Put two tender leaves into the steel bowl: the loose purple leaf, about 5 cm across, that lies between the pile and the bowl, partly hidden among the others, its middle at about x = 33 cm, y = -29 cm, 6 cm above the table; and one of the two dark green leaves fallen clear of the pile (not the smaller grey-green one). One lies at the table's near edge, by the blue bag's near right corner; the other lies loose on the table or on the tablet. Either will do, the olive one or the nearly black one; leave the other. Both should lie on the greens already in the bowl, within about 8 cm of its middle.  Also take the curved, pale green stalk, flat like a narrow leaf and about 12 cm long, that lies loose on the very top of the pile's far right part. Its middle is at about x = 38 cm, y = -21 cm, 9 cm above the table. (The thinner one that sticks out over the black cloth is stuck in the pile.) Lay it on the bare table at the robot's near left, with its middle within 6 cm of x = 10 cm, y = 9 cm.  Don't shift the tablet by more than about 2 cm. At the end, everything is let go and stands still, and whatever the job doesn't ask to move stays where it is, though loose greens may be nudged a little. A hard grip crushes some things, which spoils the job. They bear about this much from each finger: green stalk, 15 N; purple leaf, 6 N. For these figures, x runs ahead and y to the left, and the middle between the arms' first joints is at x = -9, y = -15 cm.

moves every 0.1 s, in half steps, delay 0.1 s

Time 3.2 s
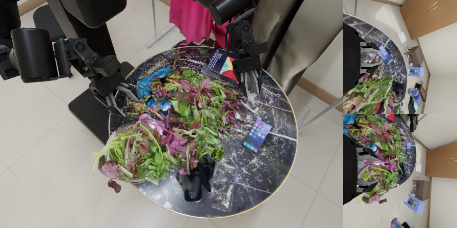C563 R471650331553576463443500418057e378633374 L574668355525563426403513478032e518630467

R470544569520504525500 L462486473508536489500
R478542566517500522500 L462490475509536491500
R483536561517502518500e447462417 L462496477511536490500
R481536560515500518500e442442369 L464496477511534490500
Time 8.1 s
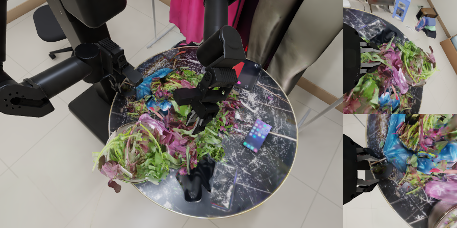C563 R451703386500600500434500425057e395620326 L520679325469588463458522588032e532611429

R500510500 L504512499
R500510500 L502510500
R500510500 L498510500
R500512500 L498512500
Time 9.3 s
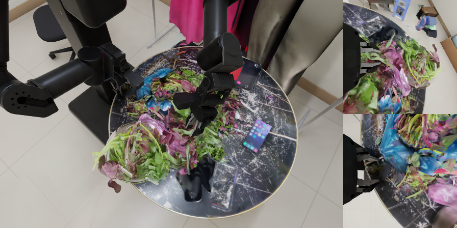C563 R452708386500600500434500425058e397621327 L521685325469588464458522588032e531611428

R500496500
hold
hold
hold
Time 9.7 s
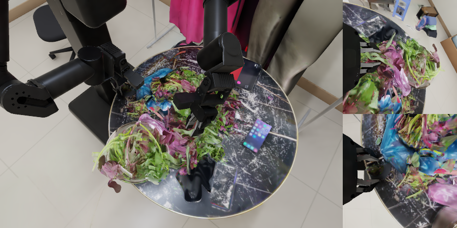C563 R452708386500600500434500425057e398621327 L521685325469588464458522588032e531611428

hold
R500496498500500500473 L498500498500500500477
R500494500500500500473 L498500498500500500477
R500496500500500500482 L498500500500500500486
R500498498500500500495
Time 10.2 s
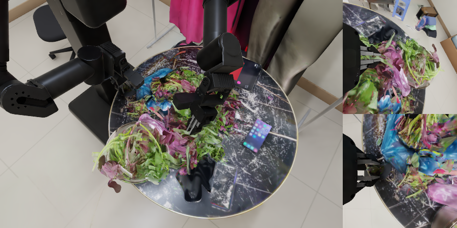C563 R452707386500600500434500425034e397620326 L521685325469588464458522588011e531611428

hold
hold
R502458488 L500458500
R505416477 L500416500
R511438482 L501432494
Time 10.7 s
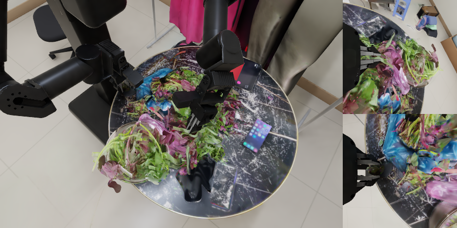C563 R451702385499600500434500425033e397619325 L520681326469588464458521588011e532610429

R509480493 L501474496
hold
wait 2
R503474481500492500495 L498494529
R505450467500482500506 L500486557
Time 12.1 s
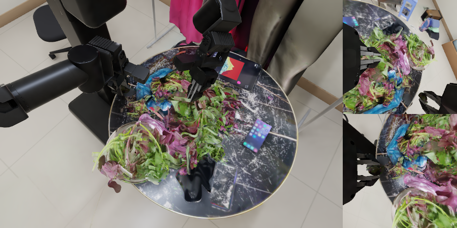C563 R455680366499600501463501407033e397599309 L521672354471589463449518584011e541610458

R513498441498476498500 L501508573505484505500
R514500443498478500500 L501508573505484503500
R514500443498478500500 L501506571505484503500
R515500441498476498500 L499508573505484505500
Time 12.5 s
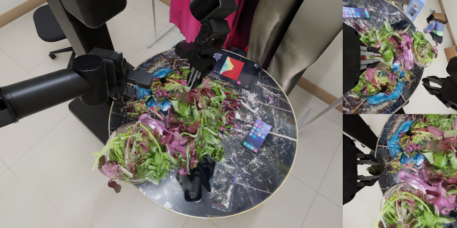C563 R457679355499600501480501402033e399592305 L521673368473589462439515578011e541609471

R516500443498476498500 L501508571505486503500
R516498443498478498500 L501510573505486503500
R518498443498476498500 L499508575505484505500
R516498443498476498500 L501508573505484505500
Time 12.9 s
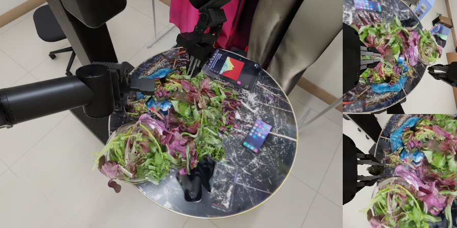C563 R459680344499600501498501400033e402588303 L521674382475589462431511571011e539606484

R516500445498478498500 L501508571505484503500
R516500443498476498500 L501510575507484503500
R514498447498476500500 L499510573507486503500
R514498447498476500500 L501512573505486503500
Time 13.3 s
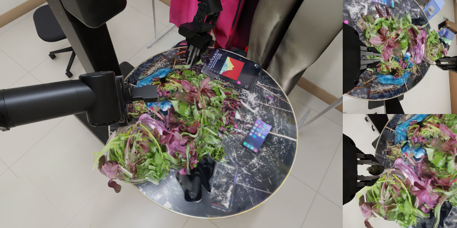C563 R461680333499600501516501401033e404585302 L522675396476590462423506563011e537600496

R516500445500476498500 L501516575505484503500
R514498447500478498500 L501518573507484503500
R511500450498476500500 L498526569507488503500
R509504452498474500500 L500534567505490503500
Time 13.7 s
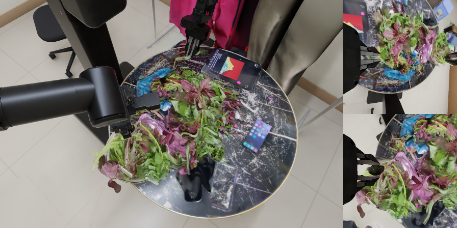C563 R464680321500600501535501406033e405582301 L522679411479590462416503554011e536591506

R508504458498476500500 L502538564505490503500
R508514456500478500500 L503548558504494501500
R507524452500478500500 L502556550
R503528453498480500500 L499558547
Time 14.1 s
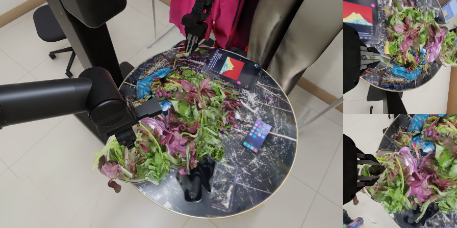C563 R466682314500600501549501413033e406578301 L522686420479590462414501550011e535585509

R502516471498488500500 L501536530
R501522480498490502500 L501528522
R506528483500488500500 L502530516
R500530484500490500500 L501532518
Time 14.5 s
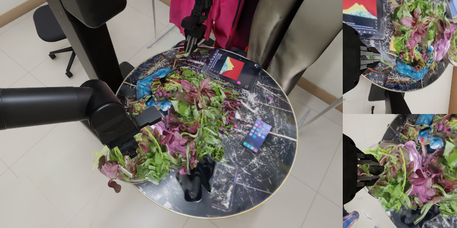C563 R467687308500600500558500418033e408577300 L522694426479590463414501550011e534586510

R498526486498492502500 L498526512
R499522490498494502500 L500520510
R499518494 L499516508
R497516494500496500500 L501514506
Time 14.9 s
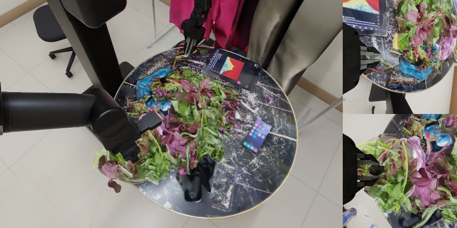C563 R468691305500600499561500421033e410578301 L522698428479590463413500550011e533588510

R499516496500494500500 L501514506
R497516496 L501514506
R499516494500496502500 L501514506
R497512496 L501510504
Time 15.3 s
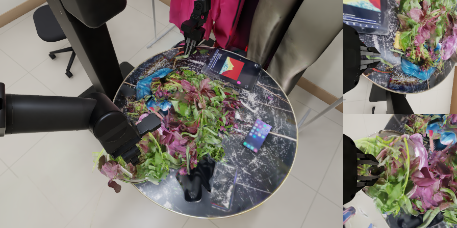C563 R468693303500600499564499423033e410579301 L522701430479590463413500550011e532589510

R498506500 L500504502
R498504502
R498504502
R498504502
R498502502
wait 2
R498498500500498500535 L500498500500500500521
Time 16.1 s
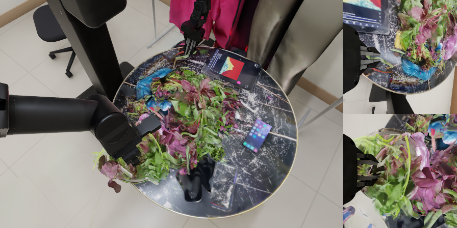C563 R468695303500600499564500423033e411579301 L522701430479590463413500550011e532589510

R500494500500498500535 L500496500500500500521
R515460508500500500525 L503470504500500500514
R531426516500500500508 L505448505
R554434524499490496500 L509432507
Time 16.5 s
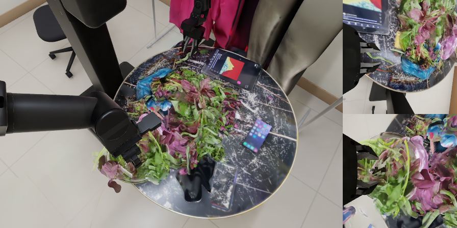C563 R468690305498600500565501424066e412578301 L522698431479590463413500550031e533586511

R563456529499482496500 L509428507
R544478524500486500500 L509448505
R544490522500484500500e533506505 L510452502
R555498528500478500500e542510510 L507442503
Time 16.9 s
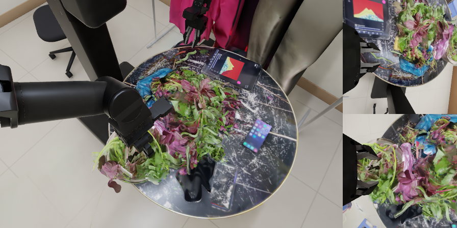C563 R479682310499600500573500432067e419574301 L523685432478590463413499550031e536572512

R554500534500480498500 L510444502
R553502532500478498500 L509456503
R551502531500476500500 L506466501
R545502528498480500500 L504472499
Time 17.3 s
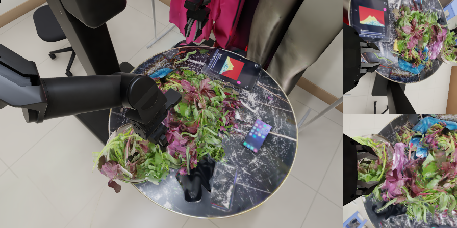C563 R490683318500600501583501445067e427576303 L524676433479590463413500550031e537563512

R535508517498490500500 L504484499
R528512512 L502492498
R520514511 L502496498
R516512512
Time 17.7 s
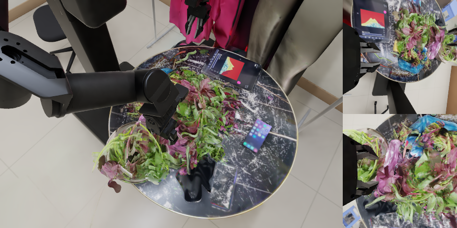C563 R496685320499600499586500448067e434577306 L524674433479591463413500550031e537561512

R514510510
R513508508
R511508506
R511508506502498500500
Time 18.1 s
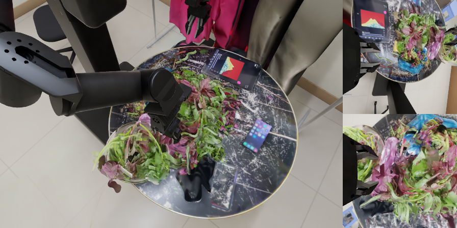C563 R498687322499600499586500449067e437578307 L525674433479591463413500550031e537561512

R511506508
R507504505
R502502502
hold
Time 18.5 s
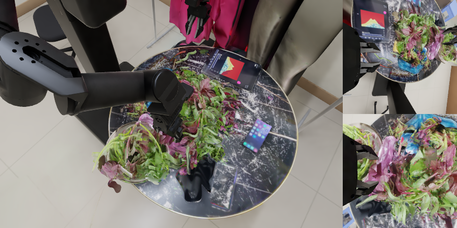C563 R500688323499600500586501449067e438579308 L525674433479590463413500550031e537560512

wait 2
R502510500
R500516500
R498518502
R498510502
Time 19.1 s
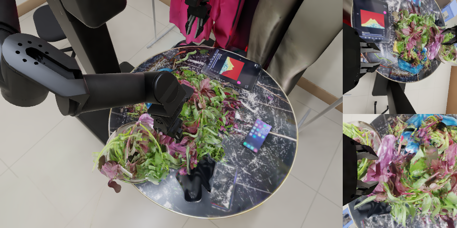C563 R500690323500600500586500449067e438581309 L525674433479590463413500550031e537560512

R498510500
R498512500
R498516500
R498516500
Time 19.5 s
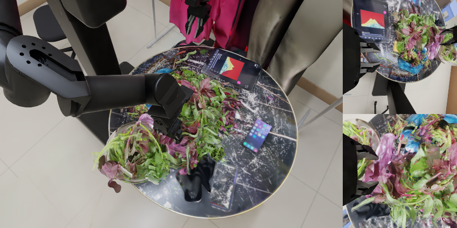C563 R500692323500600500586501449067e439582309 L525674433479590463413500550031e537560512

R498510500
R498504500
hold
hold
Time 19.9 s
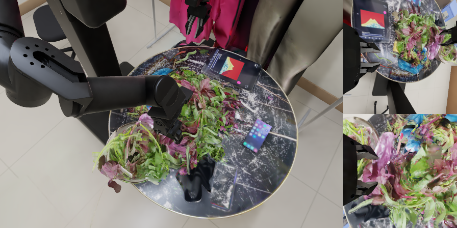C563 R500693323500600500586501449067e439583310 L525674433479590463413500550031e537560512

hold
R498500500498500500485
R498500500498500500485
R498500502500500500489
hold
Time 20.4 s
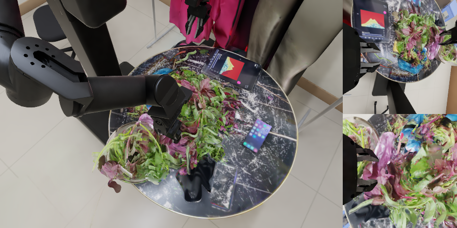C563 R500693323500600500586500449053e439583310 L525674433479590463413500550031e537560512

R500498500
hold
R500464500
R500430500
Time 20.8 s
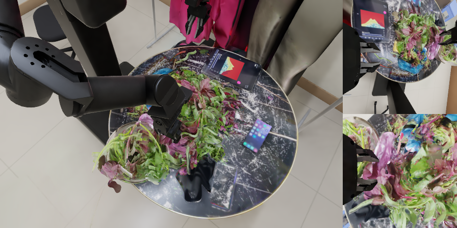C563 R499693324499600500586501449053e439582309 L525674433479590463413500550031e537560512

R508444497
R507478495
hold
hold
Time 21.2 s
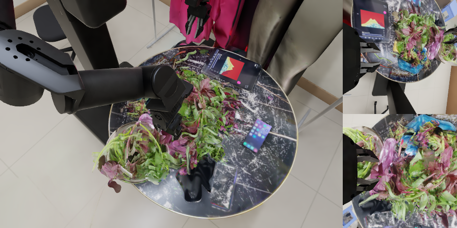C563 R499685323500600500586500449052e437578307 L525674433479590463413500550031e537560512

hold
R496506501500498500515
R492516501500494500515
R494522501500496500511
R494524501
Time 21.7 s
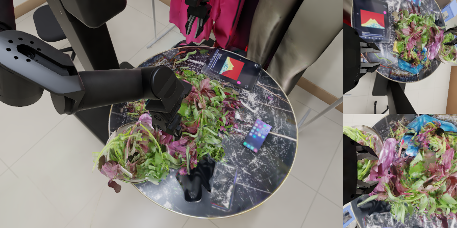C563 R499686324500600500587500451065e437578308 L525674433479590463413500550031e537560512

R498522502
R500520502
R500518500
R500516500
